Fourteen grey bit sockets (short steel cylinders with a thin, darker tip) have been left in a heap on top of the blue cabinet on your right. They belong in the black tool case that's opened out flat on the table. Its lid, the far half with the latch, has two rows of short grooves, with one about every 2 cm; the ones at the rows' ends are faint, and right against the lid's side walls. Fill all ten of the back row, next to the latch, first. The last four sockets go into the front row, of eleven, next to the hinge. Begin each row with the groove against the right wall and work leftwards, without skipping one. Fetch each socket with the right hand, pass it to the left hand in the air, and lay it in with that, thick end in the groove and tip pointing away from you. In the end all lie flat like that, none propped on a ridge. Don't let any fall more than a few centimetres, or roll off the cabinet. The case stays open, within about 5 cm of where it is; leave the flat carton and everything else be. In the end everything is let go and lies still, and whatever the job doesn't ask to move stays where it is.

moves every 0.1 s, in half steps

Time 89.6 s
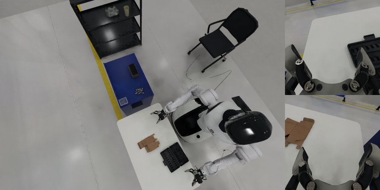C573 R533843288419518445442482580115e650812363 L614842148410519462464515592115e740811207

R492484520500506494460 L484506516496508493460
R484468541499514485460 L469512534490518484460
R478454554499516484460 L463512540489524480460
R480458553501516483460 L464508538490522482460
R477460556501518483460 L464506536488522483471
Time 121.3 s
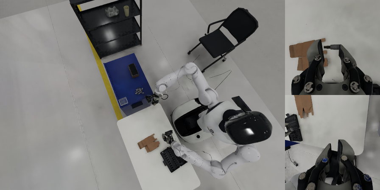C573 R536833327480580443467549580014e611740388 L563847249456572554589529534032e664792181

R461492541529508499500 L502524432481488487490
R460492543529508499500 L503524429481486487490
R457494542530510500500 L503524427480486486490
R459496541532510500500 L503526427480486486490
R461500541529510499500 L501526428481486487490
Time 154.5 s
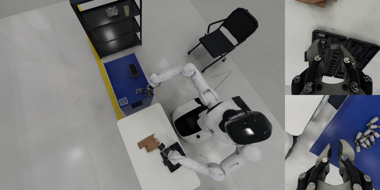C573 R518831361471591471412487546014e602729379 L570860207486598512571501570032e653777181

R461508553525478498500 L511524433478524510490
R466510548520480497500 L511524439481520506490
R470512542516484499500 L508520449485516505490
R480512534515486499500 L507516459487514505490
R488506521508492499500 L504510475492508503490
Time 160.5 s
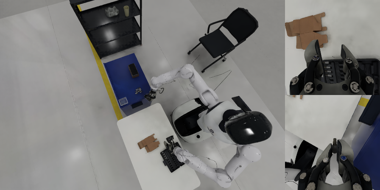C573 R529832336483579441429531563010e599729376 L569847233458580543589528535042e665779170

R537500441467514490490 L496472569520514514500
R538502443470510491490 L496472569519514513500
R539504442469510489490 L496472569521514512500
R537502441469508489490e520540529 L495472567522514514500
R538504443470506491490e521548531 L496478563519512513500
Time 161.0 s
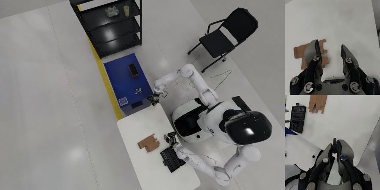C573 R538833322483562423438554557010e602736381 L568839250456565562590533529042e664782173

R537502441470504491490 L495478565518512511500
R536502439471502489490 L493474566519512513500e492526526
R537502441471502489490 L491476566517512513500e491526529
R539504442473500488490 L493480566518512511500
R539506442473498488490 L492482568518512511500
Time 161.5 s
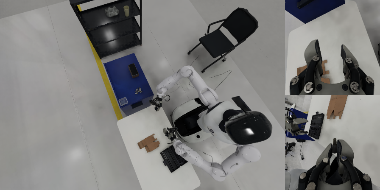C573 R548834307486543411445571543010e606748386 L566833267458550576589538524042e661786179

R537504441473498488490 L488484565517510511500
R520500466485500493490 L493494541508504506500
R515496470488500496490 L493498534508504504500
R517498464486496496490 L490498537508506506500
R525502462485496493490 L491498543508506506500
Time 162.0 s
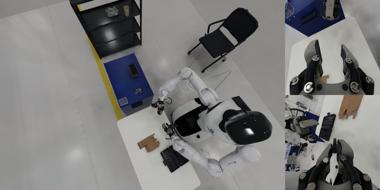C573 R555835298491530405449581531010e611762388 L564830279460540583588542522042e657788186

R507498478490500497490 L495500523505502502500
R505498484495500498490 L495504516
R509500482 L491506518503500501500
R513500481497498497490 L493506522
R511500483 L495508516
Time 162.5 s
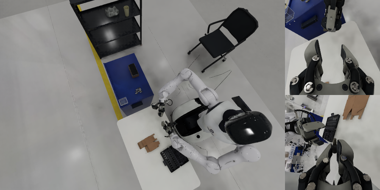C573 R557835293492527404451583527010e613767388 L563831284461537584588542523042e655789190

R510500486496500499490 L494506515
R508498487 L494506515501502502500
R508500487497498499490 L494504513
R509502489497498497490e512524498 L493506511
R504500492e511518501 L496502506
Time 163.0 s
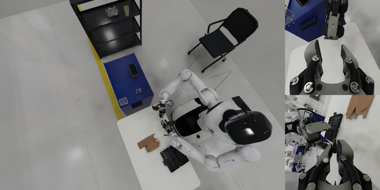C573 R559835290494524403452584524010e614770388 L561832287461537585588543522042e653790194

hold
hold
hold
L495504510502498499500
L489506518
L491506522
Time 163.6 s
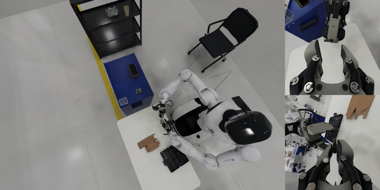C573 R559835290494524403452584524010e614771388 L560833290461536585588542523042e652790196

L493506515501498497500
L494506508
L494504508
L493504511
L496504512
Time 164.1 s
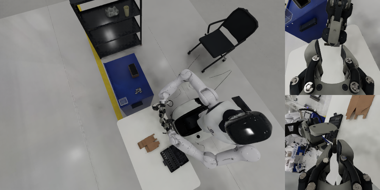C573 R559835290494524403452584524010e614771388 L558834292460536584588541524042e651790199

L497504510
L498504507
L498502505500500500479
L499502503500500500479
L501502502500500500485
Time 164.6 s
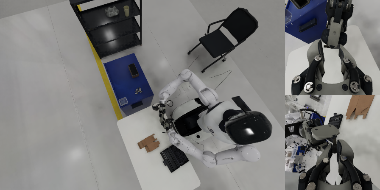C573 R559835290493524403452584524010e614771388 L558834293460536584588541524031e650790201

L500500500500500500490
L500500500500500500491
L500500500500500500491
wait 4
R502500499500500500514
R502500499500500500510
R500500500500500500508
hold
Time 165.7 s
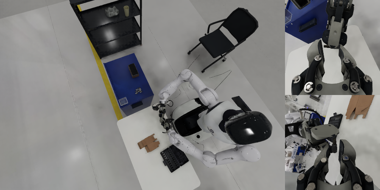C573 R559835290493524403452584524020e614769388 L558834293460536584588541524031e650790200

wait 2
R501494515
R503490533
R491494549505508496500 L511494477
R481498557509516490500 L520488453497498499490
R475500557514520487500 L519498432492494494490
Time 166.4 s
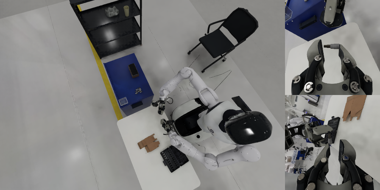C573 R555832300486526405457585530020e609756387 L560834287460538583588540524031e653790195

R475504557516522486500 L515502433487492494490
R473506556518524483494 L512510430485490493490
R471506556518526483494 L510512431486490490490
R467502553518528483495 L510516431484490491490
R464498550516528484500 L508516432484490491490
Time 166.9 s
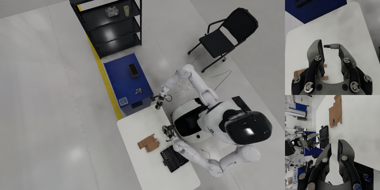C573 R546832314468542415479584550014e600734379 L563838270456552573589536527031e659789184

R466496548516526486500e511460496 L508516432483490489490
R467498547516526486500e518466502 L508516430482490489490
R464490544513530487500 L508516430482490489490e520500478
R464490544514528487500 L508518430482488489490e521502480
R468494543514526485500 L508518432483486489490
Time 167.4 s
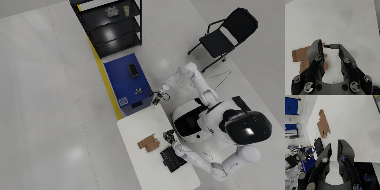C573 R536832326455558432505577563014e601724376 L566844252456568559590532531031e663787178

R466494543514528485500 L511520433483488487490
R467496545514528485500 L508518430481488487490
R468494543514528487500e511478494 L506516430480488490490
R466494543514528487500e509482497 L508518430480488490490
R465492539514528487500 L508518430481488487490
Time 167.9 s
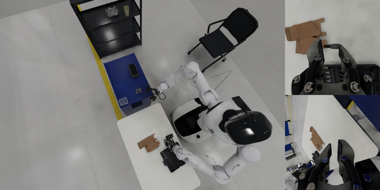C573 R529832337450571451530567568014e602719374 L568849236458580543589528535031e665785174

R463492540514528487500 L508518430481488487490
R462492543514528487500 L507520428481488487490
R461498547514528487500 L509522427481486487490
R461498547514528487500 L509522427479486488490e502502499
R461500547514528487500 L509520427481488487490e502502499
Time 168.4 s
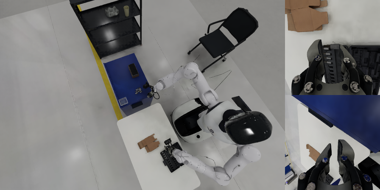C573 R520831350451584477558551563014e600717370 L570855216465591522588524541031e665783172

R459500548514528487500e487516498 L510522429483488487490
R460504550516528486500e483522499 L508522430483488489490
R459504548514528487500 L508522432482488489490
R457506548514528487500 L510524431482490489490
R457508555514528487500 L508524432483490489490
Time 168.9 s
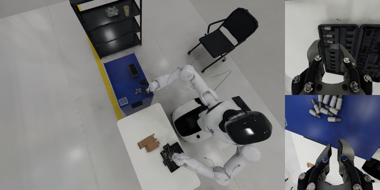C573 R511832363460592500579534551014e595721367 L573862199473596504586522547031e665782173

R474506534509516495500 L504514456489494493490
R478506529509514495500 L504512463492494494490
R479508532508516491500 L506514462490494495490
R471506533510514492500e475530481 L505516454489494493490
R486506520505508496500 L502508474494498496490
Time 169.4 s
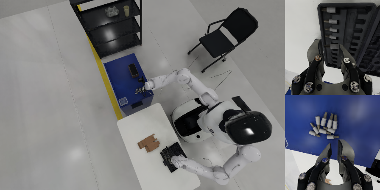C573 R505833370467594511587525543014e589726363 L575866189478598496584521550031e663782174

R489506517503506497500 L501506478496498499490
R490506520503506497500 L501508478496498499490
R485506518 L505510477
R490506514502504499500 L504508482497498497490
R492504513503504497500 L503508484
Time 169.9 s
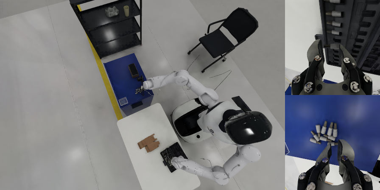C573 R502834374469594514589523540014e587730361 L575867184480598493584521550031e663782174

R491502511 L504508486
R491502511502504499500 L502506487
R492504513 L503506484497500499490
R494502508 L502504489
R499502503 L502502495
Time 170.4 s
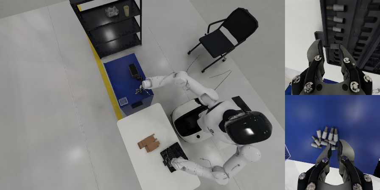C573 R501835376470594516590522538014e585732359 L576869181480598491584521550031e663782174

hold
hold
R496524506 L501516497
R491548511502500499500 L501532497
R494550513 L504534501
R495538510 L503526501
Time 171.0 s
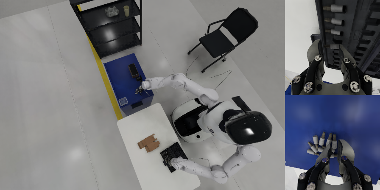C573 R499842377470594517590522538014e582738357 L576873181480598491584521550031e663784175

R494522506 L500518500
R495516504 L500514500
R496508501 L500508500
hold
R502502499500500500493 L501500502500498500514
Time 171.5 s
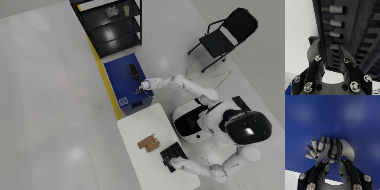C573 R498844378470594517590522538012e581741356 L576876181480598491584521550032e662784176

R502502499500500500493 L501500502500498500506
hold
hold
hold
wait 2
R500490500 L500488500
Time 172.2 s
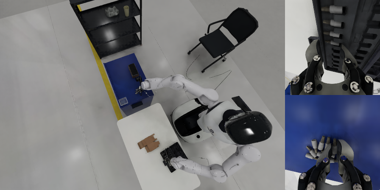C573 R498844378470594517590522538011e582740356 L576875181481598491583521551037e662784176

R500478500 L500476500
R498454501 L497456497
R498440501 L496442495
R494458500 L497460497
R494482500 L497484497
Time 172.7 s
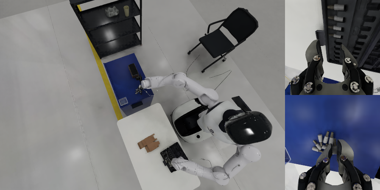C573 R498836378470594517590522538011e583735358 L576867182480598491583521551037e663782173

hold
R499496503 L501498496
L501498496
L501498496
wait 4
R514496478497496503490 L498490526503504501506
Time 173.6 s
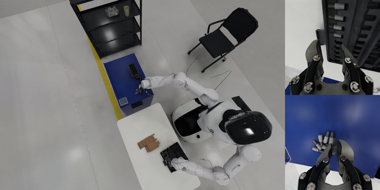C573 R499835378470594517590522539010e584734359 L576866182481598491584521551038e664781173

R529490456494490506490 L495480553508506504506
R538490438489482510490 L490474569513508508500
R536488439486476513490 L491474566514508510500
R539490440486474513490 L493476566517510511500
R539490440486474515490 L494476568517512511500
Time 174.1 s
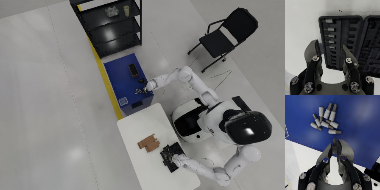C573 R507833365458591502578535552010e594725369 L574860197473596504586522546042e665782172

R538492438484474516490e550492553 L493474566518512511500
R539494440484474516490e546498548 L494474568519512513500
R536494439482472517490 L494476568519512513500
R538492443484472516490 L495476567519512513500
R541498446484472516490 L494474568519512513500
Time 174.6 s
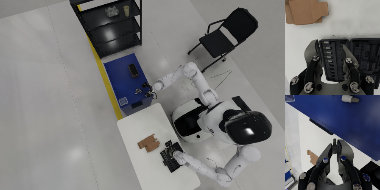C573 R516832350448582478557553563010e603723377 L572853214465591522588524540042e668783171

R539498447484470516490 L495476565519512513500
R539500448486472515490 L494476568519512513500
R538502449486472515490 L495476565519512513500
R539504448486472515490e510516516 L494474568519514513500
R538504451484472516490 L494474568521514512500
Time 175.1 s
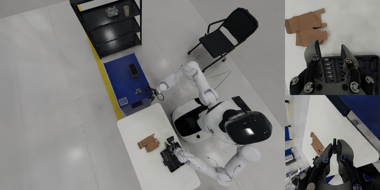C573 R525832336445570453530568567010e606724380 L570847231459581541590528535042e669785171

R538502449484472516490 L494474570521514512500
R536504452486472515490 L495474567519514513500
R536506450484472516490 L496474569519514513500
R536508452486474513490 L494474568521512512500e498520518
R537510454486474513490 L494476568521512512500
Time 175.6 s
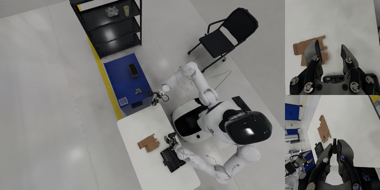C573 R535832323452554431502579561010e606732383 L569840247456568559590532529042e668788174

R534506452484472516490 L493478566519512513500
R536508452485472518490 L493478566519512513500
R534506450487474517490 L491478566518512511500
R535506448486474515490 L491482566518512511500
R535502448484474516490 L492482568518512511500
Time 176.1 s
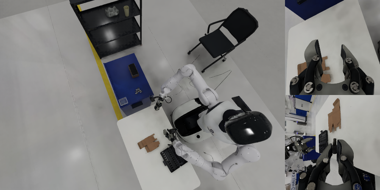C573 R545833309465538414475585547010e607744386 L567833264458552574589538525042e664791180

R535504448484474516490 L491488566516510509500
R535504448484476516490 L489488567516510509500
R517500469491486510490 L495494542510506505500
R514500472492488507490 L493498536508504504500
R517498469492486509490 L490498537508504506500
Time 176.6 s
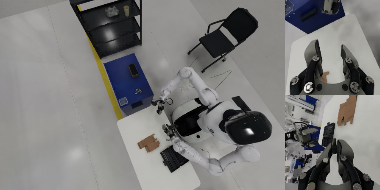C573 R552835299478527406460585534010e609756388 L564830277460541582588541523042e660792186

R522500465490488508490 L492498545508506506500
R508496480494494506490 L496502525505502502500
R507498485497496503490 L494506519
R507498485497496503490 L492506520503500501500
R509498482497496503490 L493506523
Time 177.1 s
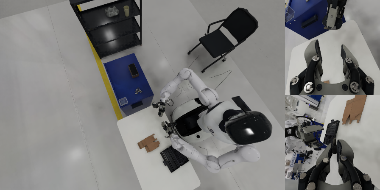C573 R556835294483522404455585528010e610762388 L563831283460538584588542523042e657793191

R507498485 L493506517
R507496485497496503490 L495506516503502501500
R507496485 L495504516
R506498487496496501490 L494506515
R505498490 L494502513
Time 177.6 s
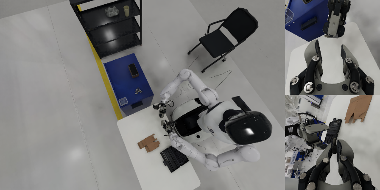C573 R558835291486520403453584525010e610765387 L562832286461537584588542522042e655793195

R502498493 L496502508
R499498496
R499496498
R499496498
R499496498
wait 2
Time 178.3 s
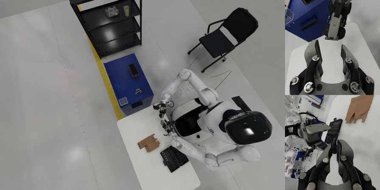C573 R558835290486520403452584524010e611765387 L561832287461536585588543522042e655793196

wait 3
L495504510
L491506518501498497500
L491506522
L493508515
L494506508
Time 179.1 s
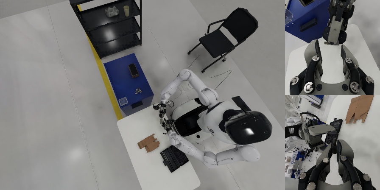C573 R558835290486520403452584524010e611765387 L559833291461536584588542523042e653793200

L494506508
L493506511
L495504510
L496504508
L496504508
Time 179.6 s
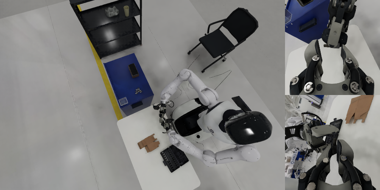C573 R558835290486520403452584524010e611765387 L558834293461536584588541523042e652793202

L498502505500500500479
L500500500500500500479
L499500498500500500485
L500500500500500500490
L500500500500500500490
L500500500500500500490
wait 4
R500500500501500502514
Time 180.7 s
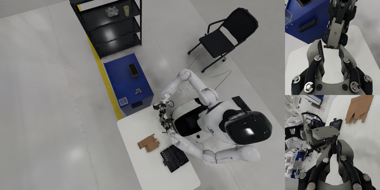C573 R558835290486520403452584524011e611765387 L558835294460536584588542523032e652793203

R500500500501500502510
R500500500500500500507
hold
hold
hold
R501498515
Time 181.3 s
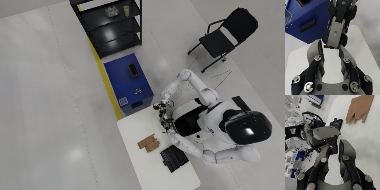C573 R559834290486519403452584524019e610765387 L558835294461536584588542523032e652793202

R503496527
R497496541506498500500 L511494477
R493498547511494501500 L520486453497498499490
R481496549516490503500 L517496433492494494490
R474498547520488502500 L516502435489492493490
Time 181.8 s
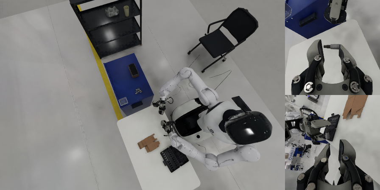C573 R557834300491527404450582528019e609758388 L561834284459541582588540524032e656793194

R463492546522486503494 L513510434487492492490
R460490543523486505494 L513512432486492490490
R457490542522488507500 L510514431486490490490
R459490541522488507500 L508512432484488491490
R457490542523490507500 L508516432484490491490
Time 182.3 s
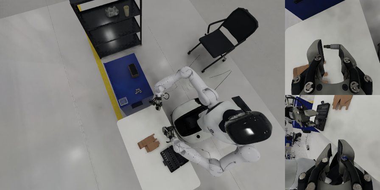C573 R550833312502547412444574537014e608756387 L564839267457555572590535527032e662792184

R457490540524490509500 L509514434484490491490
R457490540524492509500 L508516430482488489490
R458490538522492509500 L509514434482490489490
R458490538524492509500 L508514432482490491490
R458488538525494511500 L508514430482488489490e516496480
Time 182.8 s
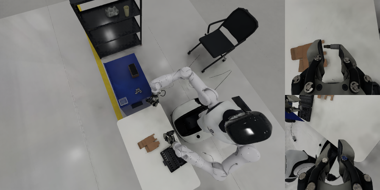C573 R541833323506566425436560548014e607759386 L567845249457570557590531530032e665790178

R458486538523496511500 L508516432482488489490
R459490539525496511500 L510516435482488489490
R458492538524498509500 L513520432481488487490
R457488536522498509500 L508516432482488489490
R460490537525500511500 L508516432482488489490
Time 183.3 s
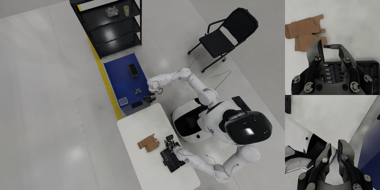C573 R531832334502582443430542558014e605762384 L569850232460583540590527535032e668788175

R460490537525502511500 L510516431482488489490
R462492538524502509500 L510516429481488487490
R460494537524502509500 L508518430481486487490
R460496537524504509500 L508518430480488490490
R462496536522506509500 L510520429482488489490
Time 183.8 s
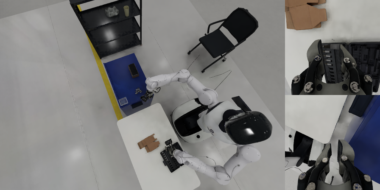C573 R522832345495593464429522567014e602765381 L572855215466592521588524540032e668786173

R462498538523508507500 L510520429482488489490
R465500539523508507500 L509520427482488489490
R464502536521508506500 L510520429482488489490
R462502538523510505500 L512522428482488489490
R464502536521510506500e478502478 L510522431483488489490
